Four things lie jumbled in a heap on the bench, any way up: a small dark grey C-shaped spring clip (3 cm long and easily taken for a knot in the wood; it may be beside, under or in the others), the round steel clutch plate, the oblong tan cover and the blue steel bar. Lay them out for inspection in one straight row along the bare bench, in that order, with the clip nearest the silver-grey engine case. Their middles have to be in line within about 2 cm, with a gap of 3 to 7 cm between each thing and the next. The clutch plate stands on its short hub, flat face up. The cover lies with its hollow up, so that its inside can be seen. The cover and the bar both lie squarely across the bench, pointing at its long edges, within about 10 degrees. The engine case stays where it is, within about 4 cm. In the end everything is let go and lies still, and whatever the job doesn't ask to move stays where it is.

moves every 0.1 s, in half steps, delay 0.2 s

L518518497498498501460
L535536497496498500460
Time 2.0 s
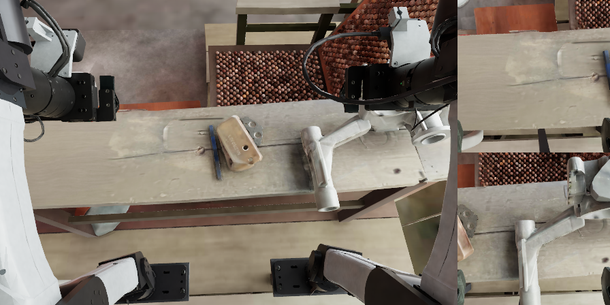C566 R563605324499586551600499504098 L441608319498589546600500504098

L554552494496496500460
L557550497498492501473
L554544501503488501482
L551544504503486501495
L549546505503484501500
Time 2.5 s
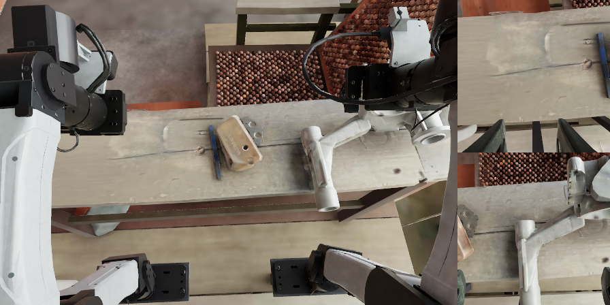C566 R563605324499586551600499504098 L451619317500592539600499502035

L549546505503484501500
L551546504504484500500
L552548506504484500500
L552546506504484499500
L552548508504484499500
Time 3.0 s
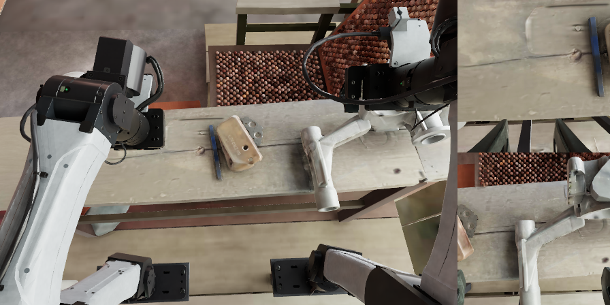C566 R563605324499586551600499504098 L463632315498594533600500504033

L552550508502484499500
L554556507500484500500
L556558506498484501500
L556560506500484500500
L556558506499486498500
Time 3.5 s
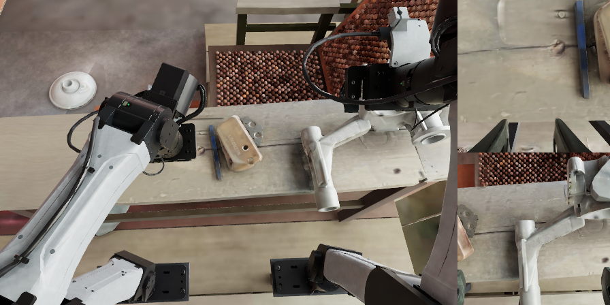C566 R563605324499586551600499504098 L475643314497595530600501508033

L554558507499486498500
L552552508500486500500
L545546506500488500500
L532534505502488499500
L523526504502490499500
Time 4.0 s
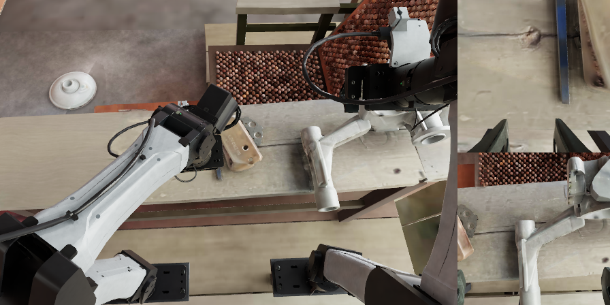C566 R563605324499586551600499504098 L487655313496597526599501512033

L519524504501492502500
L518524502499494503500
L515522501500494504500
L511518500501494502500
L506512500
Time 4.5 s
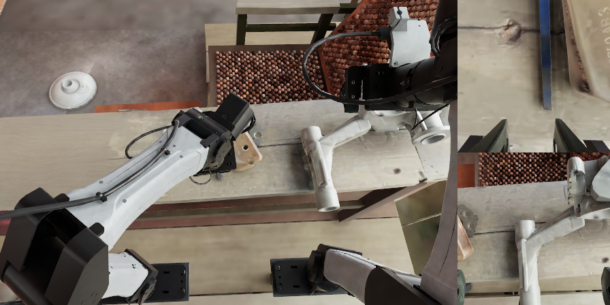C566 R563605324499586551600499504098 L492661313496597525599500515033

L506514500
L508516499500498504500
L507518497498498505500
L503514497498498505500
L499508498
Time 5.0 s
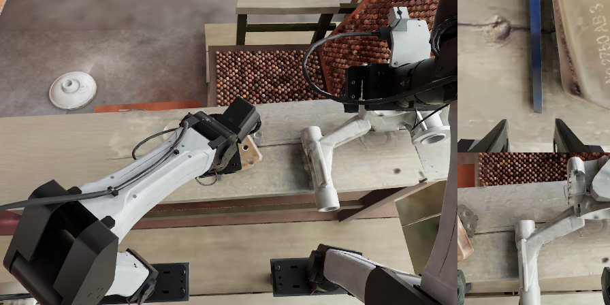C566 R563605324499586551600499504098 L495663314497597525599499516033

L497504499
L497504499
L497504499
L497504499
L497502499
hold
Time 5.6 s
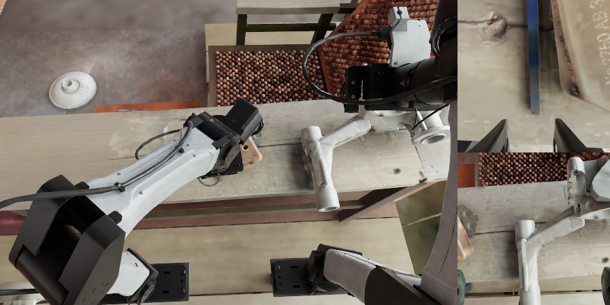C566 R563605324499586551600499504098 L496665313496597524599500517033

hold
hold
hold
hold
hold
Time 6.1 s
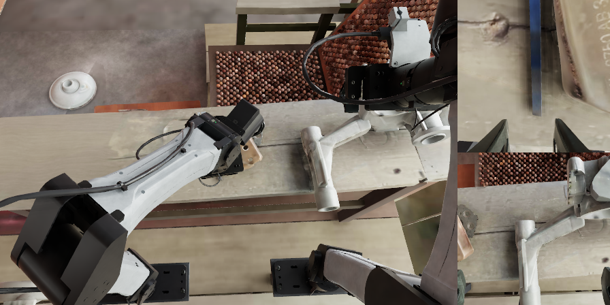C566 R563605324499586551600499504098 L495665313495597524598501517033

hold
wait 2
L503510507
L504522511501498497500
L507532517
L505538519
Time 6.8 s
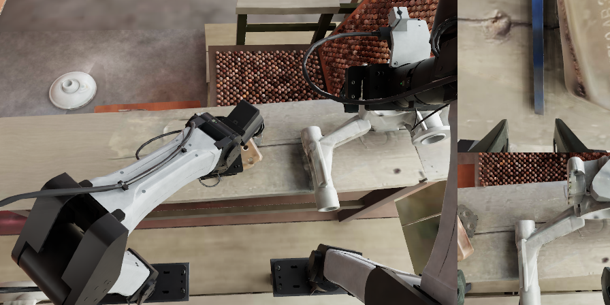C566 R563605324499586551600499504098 L495666313494597523598502517033

L502544516
L501544513503500497500
L500532511
L498528511
L497524514
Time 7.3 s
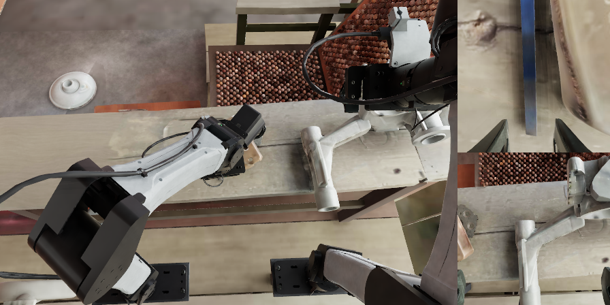C566 R563605324499586551600499504098 L497672315494597523598502517033

L494528511
L493526509
L494524507
L494524507
L492526507
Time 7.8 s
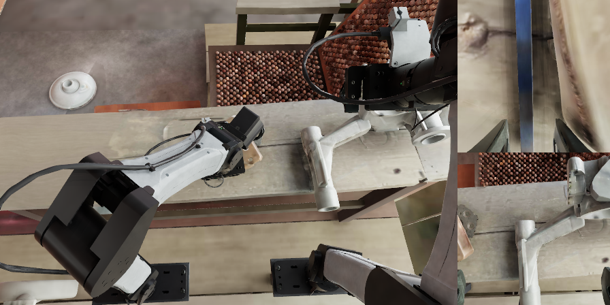C566 R563605324499586551600499504098 L497676317495597525598501518033

L491522505
L493516505
L493510503
L492510501
L491510499
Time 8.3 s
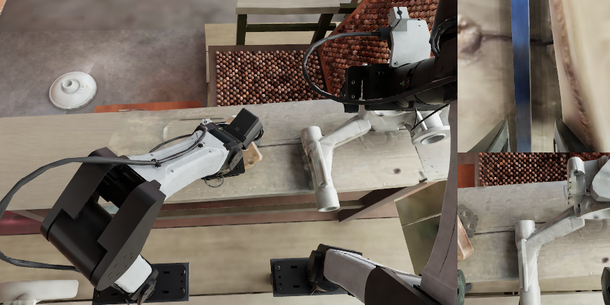C566 R563605324499586551600499504098 L497678318495597525598500518033

L491510499
L493508498
L498504501
hold
hold
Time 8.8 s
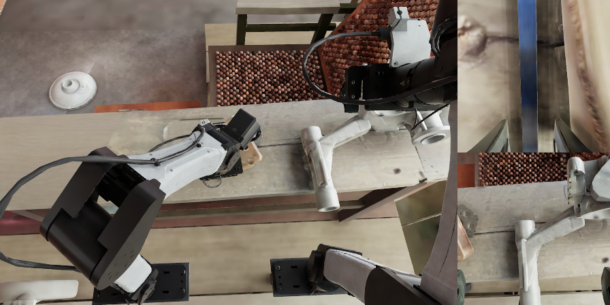C566 R563605324499586551600499504098 L496679318495597525598501518033

hold
hold
hold
hold
L499500498500500500467
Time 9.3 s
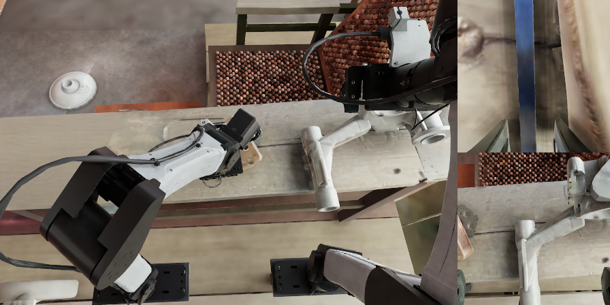C566 R563605324499586551600499504098 L496679318496597525598500517033

L499500498500500500467
L499500498500500500487
L500500500500500500491
L500500500500500500491
L500500500500500500491
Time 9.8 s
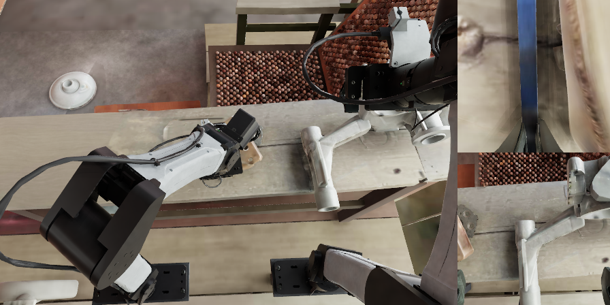C566 R563605324499586551600499504098 L496679318496597525598500517010

L500476500
L500452500
L500430500
L503412503
L506412510507500497491
L506424510507498497491
L503446507506498498491
L502460506
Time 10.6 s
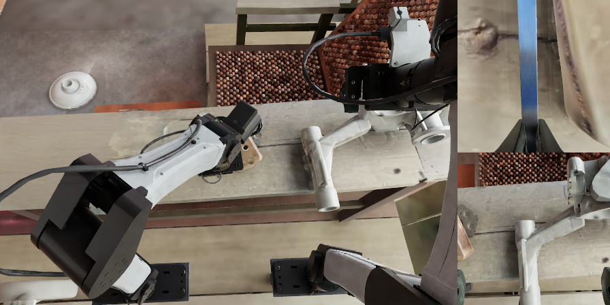C566 R563605324499586551600499504098 L496672317495597522599501517010

L504466509507500497491
L507466512509500496491
L508464516510498494491
L508464516510498494491
L508468516509498495491
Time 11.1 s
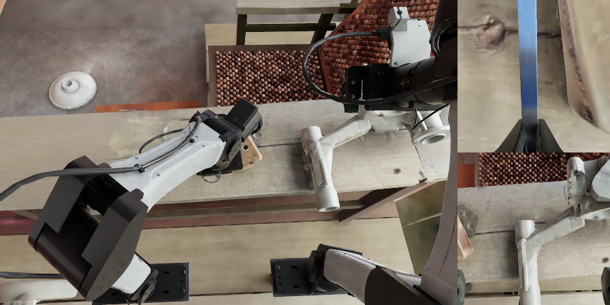C566 R563605324499586551600499504098 L495670316493598521598503517010

L507478512507500497491
L502492506
hold
hold
hold
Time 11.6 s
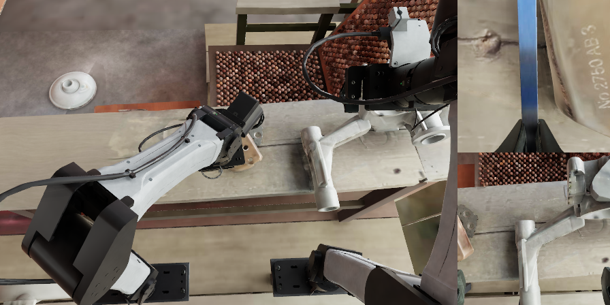C566 R563605324499586551600499504098 L496666318496597524599500517010

L470502499
L444504498
L416506494
L409510492499506503491
L414512493498510501491
L448512494497512499491
L451514495497514497491
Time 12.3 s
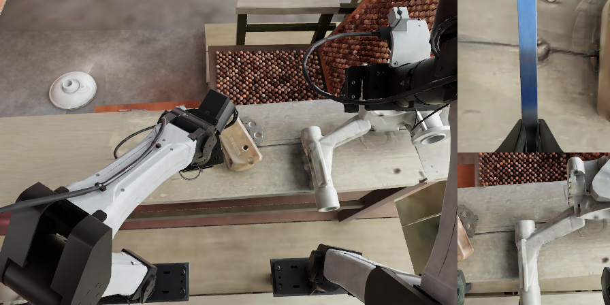C566 R563605324499586551600499504098 L483665318494597525598501521010

L447514495497514497491
L428516491497514497491
L448514492499512496491
L453512495500514496491
L450514498500516494491
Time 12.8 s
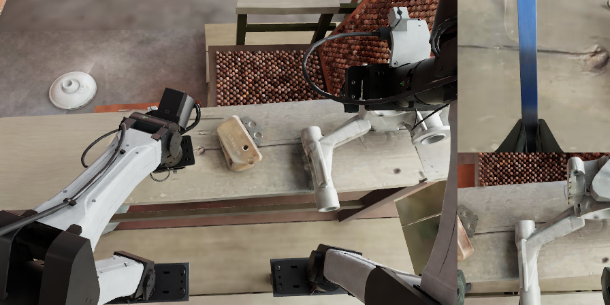C566 R563605324499586551600499504098 L467665317493597524598502521010

L433514498500514494491
L450512498500514496491
L456512498500516496491
L451512500500518496491
L434514500500516494491
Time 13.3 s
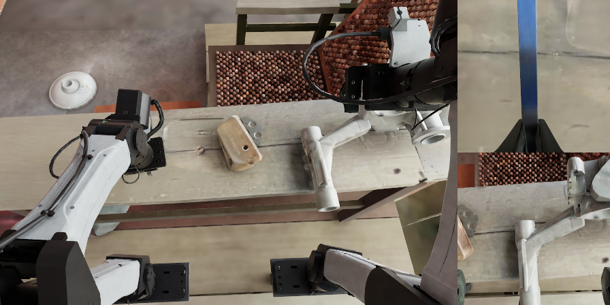C566 R563605324499586551600499504098 L453666316493597524598503520010

L452512499500514496491
L458514501502516495491
L452514504502518493491
L433516504502516493491
L451516506502514493491
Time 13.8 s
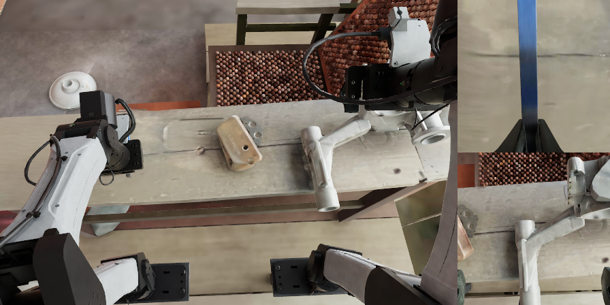C566 R563605324499586551600499504098 L441666314493597523599503517010

L456510515504516494491
L449504522508518493491
L430502523508516493491
L446504521509514495491
L452506519509516495491
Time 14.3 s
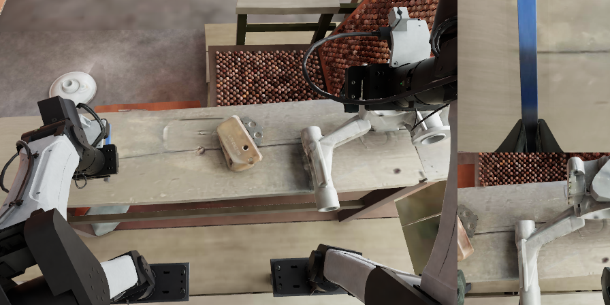C566 R563605324499586551600499504098 L426668312494598521599502516010

L447506518508516493491
L431506520508514493491
L447506518506512493491
L453512516506514493491
L455518515505516492491
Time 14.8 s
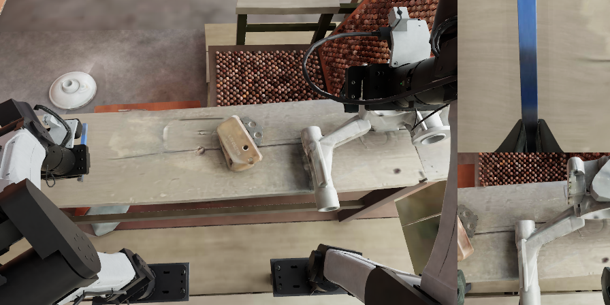C566 R563605324499586551600499504098 L411668312494598521599503515010

L448520516507514491491
L459518511507510491491
L481526516508512493491
L495532519508512493491
L497538520510510492491
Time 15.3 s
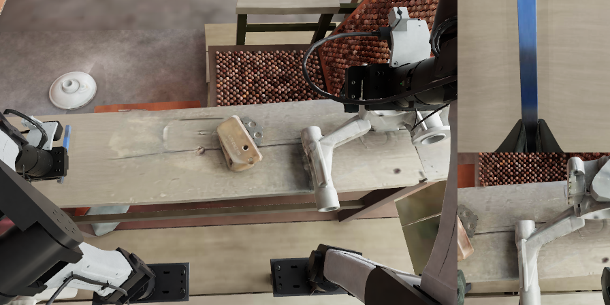C566 R563605324499586551600499504098 L400670311495598521599503512010

L498538518510506492491
L500536517510506492491
L508534514507506491491
L511536511506506489491
L514538509506504489491
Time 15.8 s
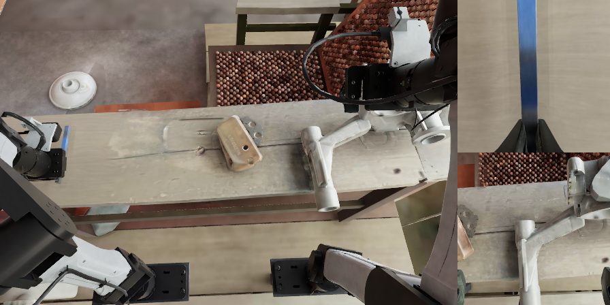C566 R563605324499586551600499504098 L397673313494597522599504509010

L516540507506504489491
L516540509506504489491
L514532509506504489491
L514526509506504489491
L514522509506504489491
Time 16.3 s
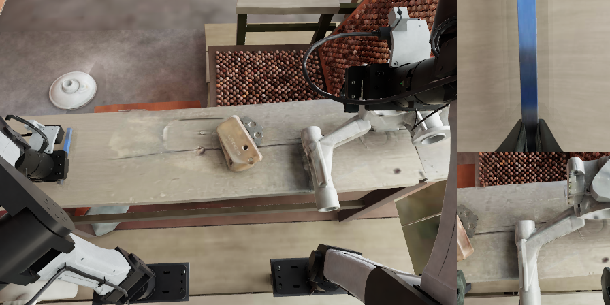C566 R563605324499586551600499504098 L397676313494597522600504509010

L516522509506504489491
L516522509506504489491
L515520505505504490491
L510512505503502492491
L504504505
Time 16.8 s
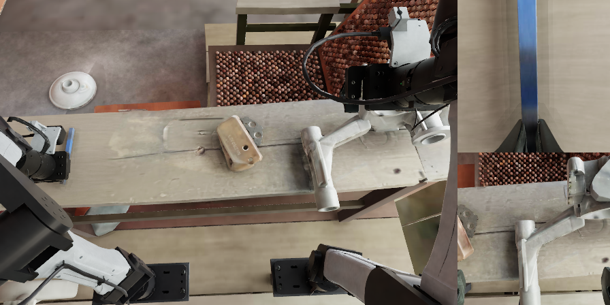C566 R563605324499586551600499504098 L398678313497597523600501508010

hold
hold
hold
hold
R480516503496498495500 L499500498498500501522
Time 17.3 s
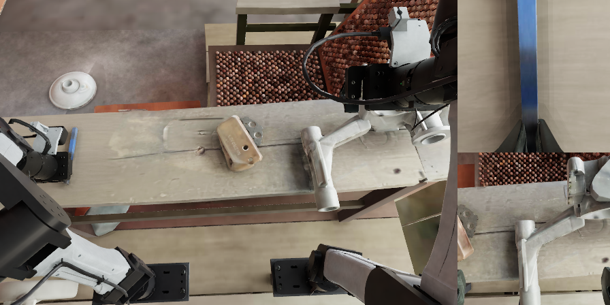C566 R563605324499586551600499504098 L399679314499597525600499508010

R460534507493494492500 L499500498498500501522
R440550510487492490500 L500492496498500501518
R438556511487496488500 L502482493
R443554513488498485500 L501474491
R444558515487500484500 L500464489
R444560517486502482500 L498454490
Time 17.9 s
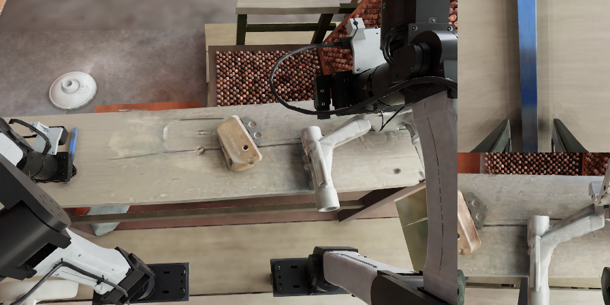C566 R552612325498589545599496512098 L399679314500597525600498507030

R444560517488502481500 L497446493
R468542512493504488500 L498456494
R469542510493504488500 L498444490
R463544510492502486500 L501432487
R444556511489498483500 L501414485
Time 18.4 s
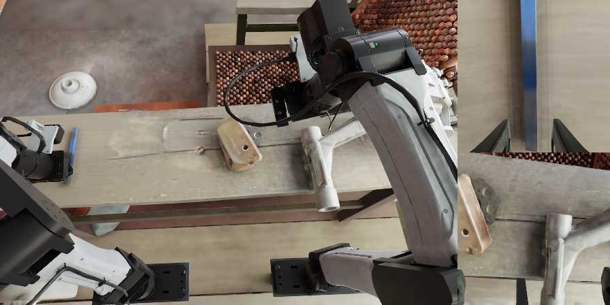C566 R539623328504593537598488518098 L399674313500597524600498508030

R460548507490500487500 L502428489
R464548507490500485500 L506436487
R462546508490500485500 L512444487
R446554510487496484500 L510438487
R459538510490498487500 L507446491
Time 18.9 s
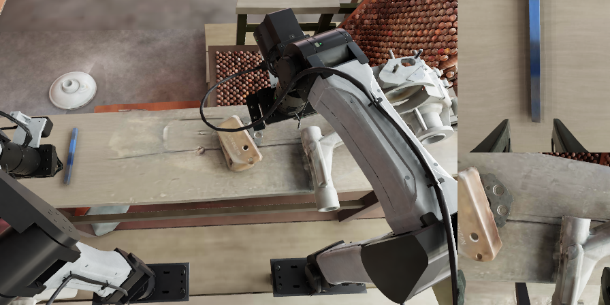C566 R529632330510595531596483523098 L398664312499597525600499508030

R459532511495500487500 L505454492
R458530512495498487500 L507462491
R442542512492496484500 L505462492
R460536507492498486500 L504464494
R462536506492498486500 L504472494
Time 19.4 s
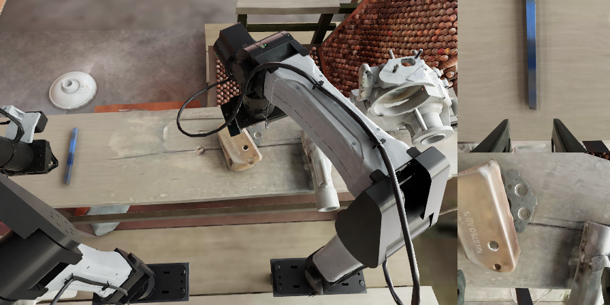C566 R518641332515596524593478529098 L399658311500597524600498508030

R464530507492498486500 L504476494
R458532508492496484500 L502478495
R471530498490496485500 L500478496
R482526492490498485500 L500478496
R491518493492498486500 L501480497
